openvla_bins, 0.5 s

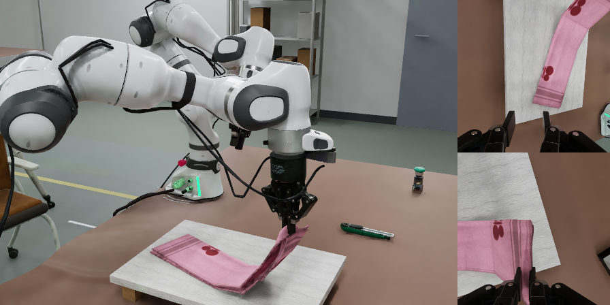R 129 162 1104, 4 96 27, 72 16 -67, 12. L 22 -25 1477, -22 96 -16, -38 -23 -90, 37. Camera 757, 0 -95 -31

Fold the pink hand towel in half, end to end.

54 61 181 103 138 103 1 128 128 128 128 128 128 108
